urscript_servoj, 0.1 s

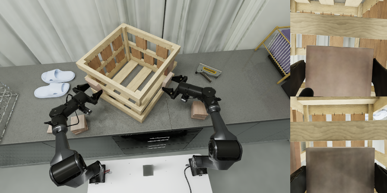R joints -7 82 -64 83 57 86, 378 -139 211, 59 76 -27, -79 61 2, 77. L joints 24 79 -58 -83 61 -86, 380 249 214, 77 -58 -25, 60 80 -2, 77. Camera -88 1 882, 51 -2 -86, -7 -100 -2
servoj([-0.1170, 1.4330, -1.1221, 1.4409, 0.9925, 1.5064]) # right
rq_move(59) # right
servoj([0.4124, 1.3733, -1.0061, -1.4500, 1.0560, -1.4949]) # left
rq_move(59) # left

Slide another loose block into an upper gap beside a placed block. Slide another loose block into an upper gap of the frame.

servoj([-0.1185, 1.4352, -1.1295, 1.4472, 1.0021, 1.5064]) # right
rq_move(103) # right
servoj([0.4131, 1.3751, -1.0102, -1.4539, 1.0641, -1.4899]) # left
rq_move(101) # left
